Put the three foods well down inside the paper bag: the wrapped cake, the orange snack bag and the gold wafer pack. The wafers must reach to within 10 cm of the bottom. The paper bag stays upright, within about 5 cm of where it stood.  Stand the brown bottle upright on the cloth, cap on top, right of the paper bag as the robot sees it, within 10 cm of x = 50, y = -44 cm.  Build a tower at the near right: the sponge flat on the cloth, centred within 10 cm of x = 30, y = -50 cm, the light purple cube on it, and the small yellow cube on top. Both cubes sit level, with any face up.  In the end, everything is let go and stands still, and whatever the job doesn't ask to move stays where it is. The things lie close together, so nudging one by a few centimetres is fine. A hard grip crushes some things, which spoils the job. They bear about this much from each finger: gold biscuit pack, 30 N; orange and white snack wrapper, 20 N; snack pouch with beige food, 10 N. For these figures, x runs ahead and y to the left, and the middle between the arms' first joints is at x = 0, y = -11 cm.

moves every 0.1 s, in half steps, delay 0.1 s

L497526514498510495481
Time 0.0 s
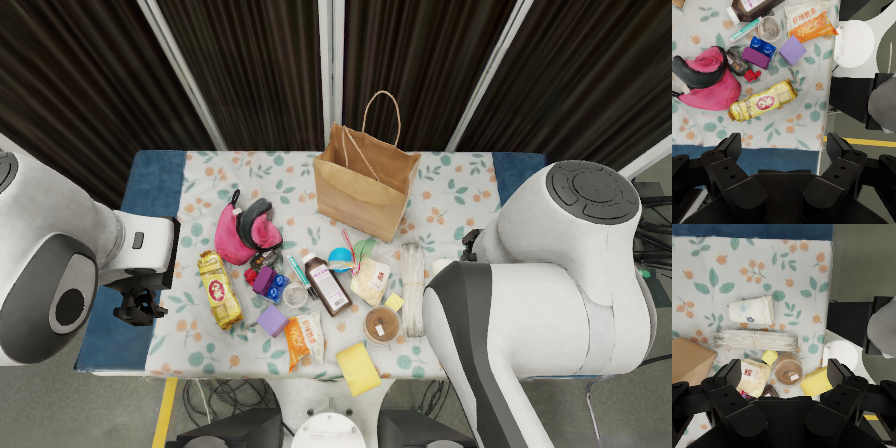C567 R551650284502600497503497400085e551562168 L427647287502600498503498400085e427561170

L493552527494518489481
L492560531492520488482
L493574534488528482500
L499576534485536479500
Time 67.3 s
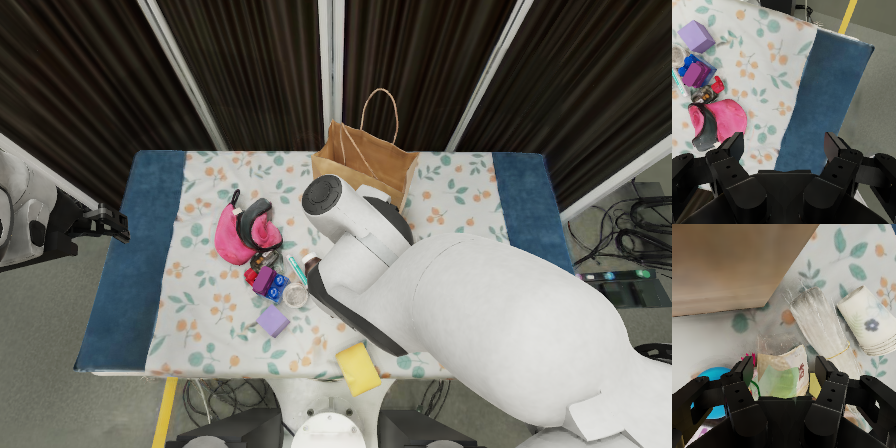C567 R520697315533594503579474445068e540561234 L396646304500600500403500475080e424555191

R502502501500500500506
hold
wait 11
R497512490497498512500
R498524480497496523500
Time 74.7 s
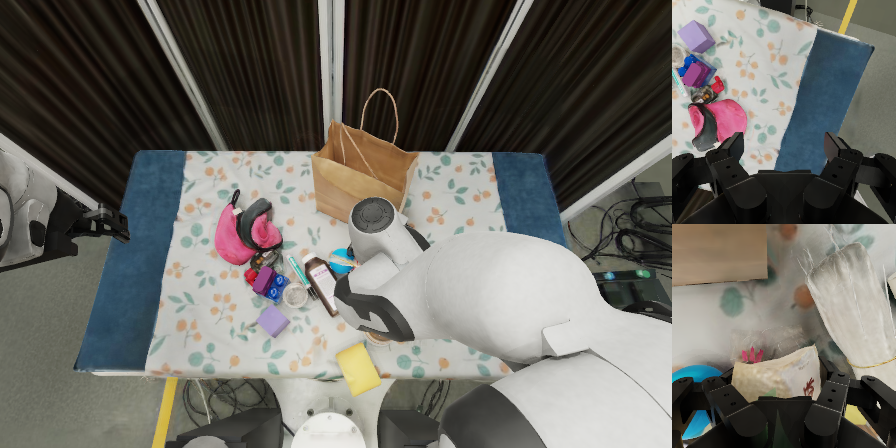C567 R520715311510599500585491448064e542565242 L396646304500600500403500475080e424555191

hold
hold
R499498502500500500495
R499496502500500500495
R499496502500500500495
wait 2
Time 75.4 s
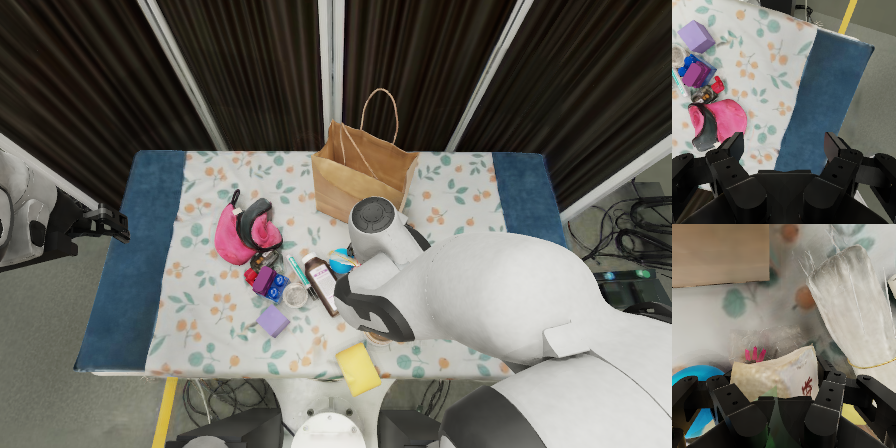C567 R520714311510599501585492448059e542564242 L396646304500600500403500475080e424555191

hold
hold
R501500498498500499495
R501500498498500499495
R501500498498500499495
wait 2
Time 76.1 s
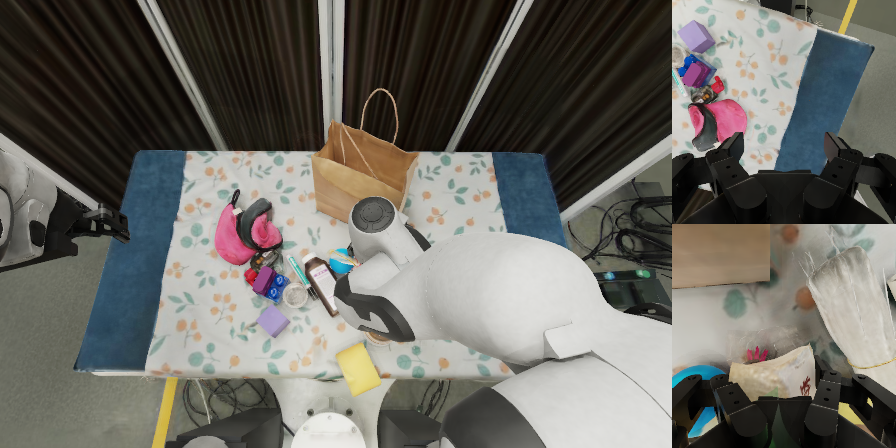C567 R520714311510599501585492448053e542564242 L396646304500600500403500475080e424555191

hold
hold
hold
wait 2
R499496502
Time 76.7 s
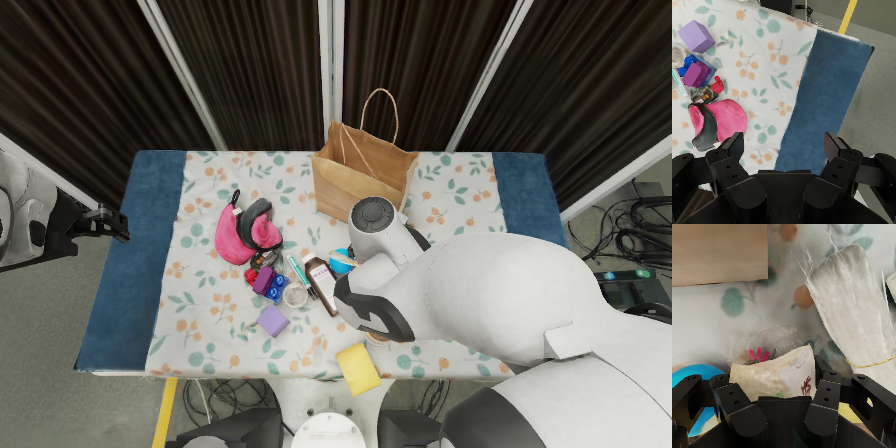C567 R520714311511599500585491448053e542564242 L396646304500600500403500475080e424555191

R499490502
R499480502
R498472504
R498474504
R498478506
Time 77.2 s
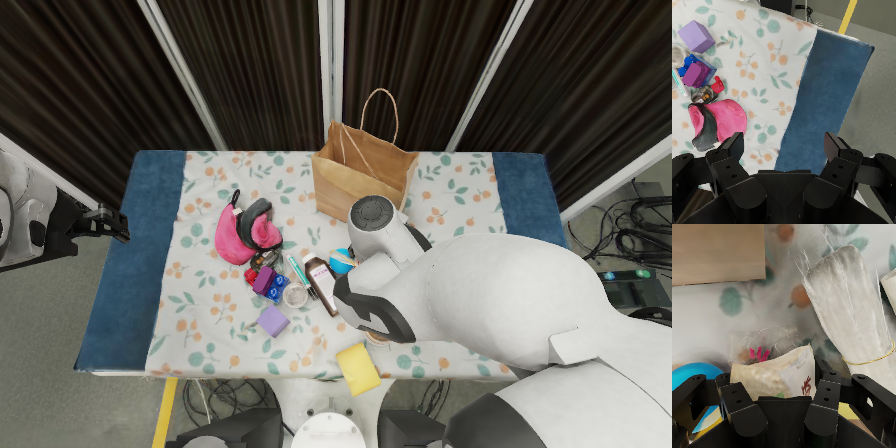C567 R521713310512599499585490448053e542564241 L396646304500600500403500475080e424555191

R495484507
R496488505
R494488504
R494490504
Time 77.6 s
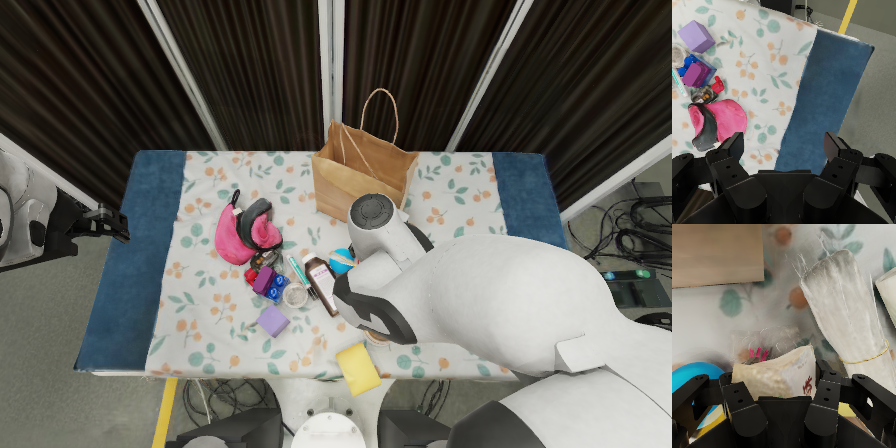C567 R521712310512599499585489448053e543563240 L396646304500600500403500475080e424555191

R494490504
R497492503
R497494501
hold
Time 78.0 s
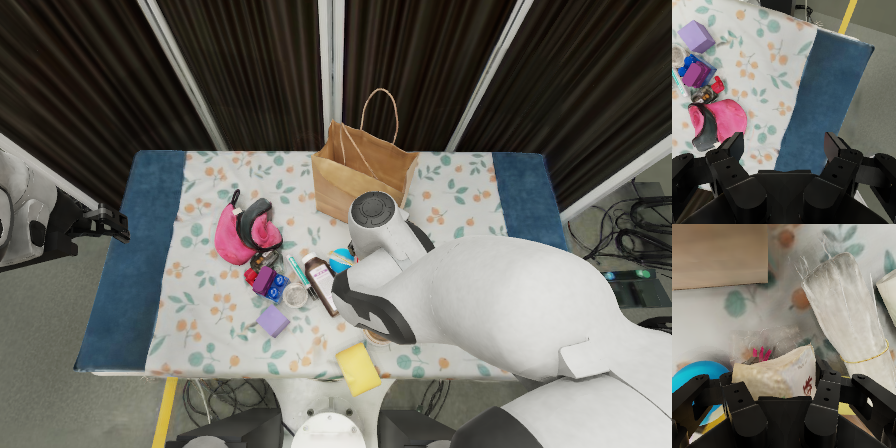C567 R521711311511599500585491448053e543563239 L396646304500600500403500475080e424555191

hold
R499502497
R499504497
hold
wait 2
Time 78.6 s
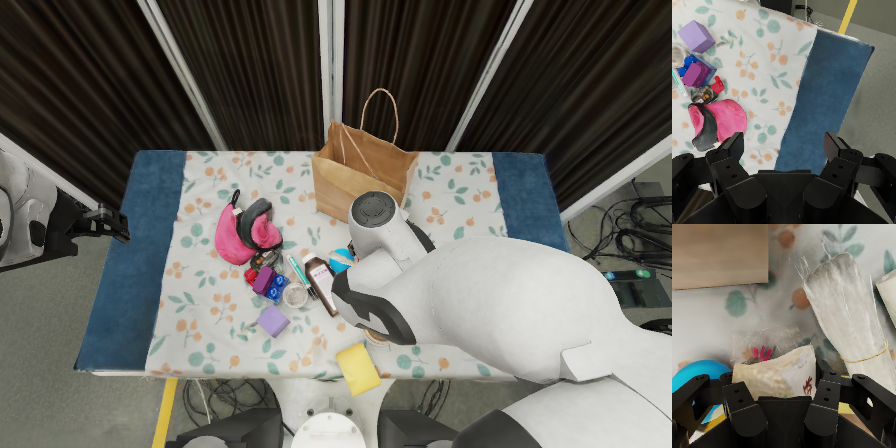C567 R520710311511599500585491448053e543563239 L396646304500600500403500475080e424555191

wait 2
R500454506
R500406511
R502362516502500496500
R504332521505500493500
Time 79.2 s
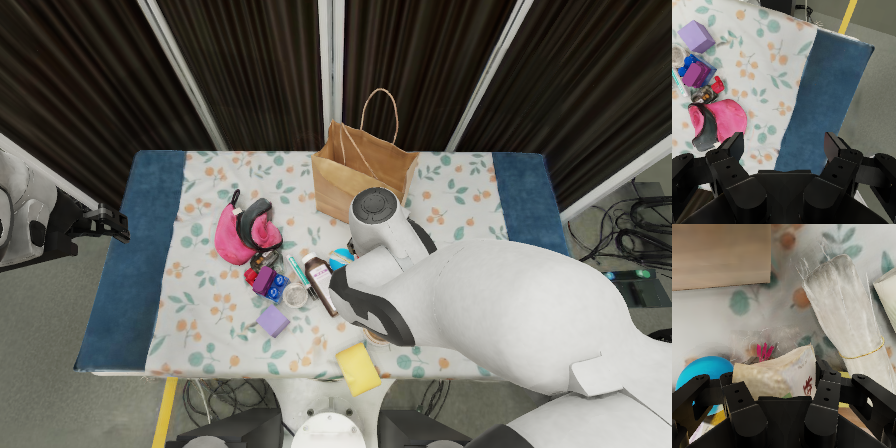C567 R520706311510600500585492448053e543561235 L396646304500600500403500475080e424555191

R505320524506502492500
R505324524506502492500
R506332522504502491500
R505340524504502491500
